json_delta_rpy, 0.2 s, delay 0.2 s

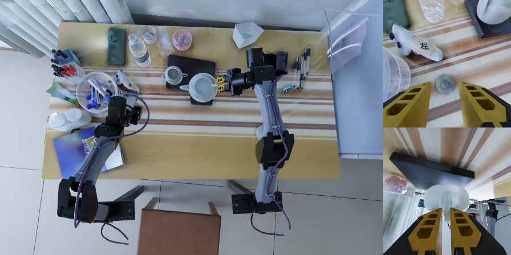R 484 -166 114, 6 72 -69, -99 -4 -12, 9. L 431 184 59, 55 -20 -81, -34 -94 0, 41. Camera 225 -36 1173, 9 -1 -100, -5 -100 1

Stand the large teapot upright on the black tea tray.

{"right": {"position": {"x": 1.4, "y": 0.4, "z": -0.4}, "rotation": {"roll": -0.1, "pitch": -0.2, "yaw": 0.1}, "grip": 0.00}, "left": {"grip": 0.43}}
